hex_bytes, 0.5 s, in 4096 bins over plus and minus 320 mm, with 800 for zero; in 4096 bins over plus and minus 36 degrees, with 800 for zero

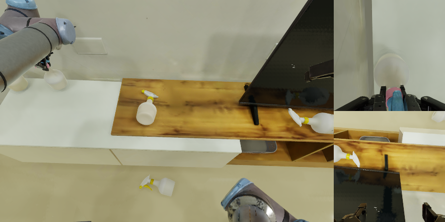R 409 328 313, 1 87 49, -100 3 -3, 88. L -544 591 602, -29 96 3, -1 3 -100, 25. Camera 1187, 2 85 53, 100 -2 0

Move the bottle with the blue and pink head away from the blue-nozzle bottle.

8008008008008008000008277F9879800800800FFF
